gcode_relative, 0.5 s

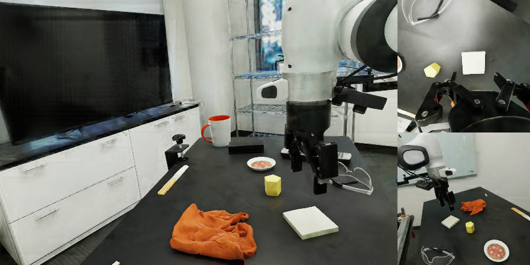R 351 -11 97, 0 -3 -100, -38 92 -3, 88. Camera 403 488 362, 29 -91 -29, -96 -27 -11

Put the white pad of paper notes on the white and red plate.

G91 G1 X-1.3 Y0.1 Z-20.1 A1.0 B0.1 C1.9 S87.6
